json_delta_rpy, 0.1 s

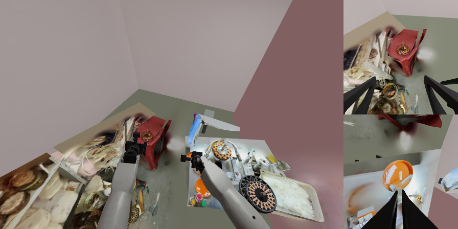R 535 -108 67, 52 -2 -85, 85 -11 52, 8. L 608 297 144, 79 10 -60, 0 -99 -16, 89. Base. Camera 158 59 868, 72 0 -70, 0 -100 0

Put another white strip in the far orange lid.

{"right": {"position": {"x": -0.1, "y": 1.5, "z": -4.6}, "rotation": {"roll": 0.1, "pitch": 0.2, "yaw": 0.0}, "grip": 0.03}}
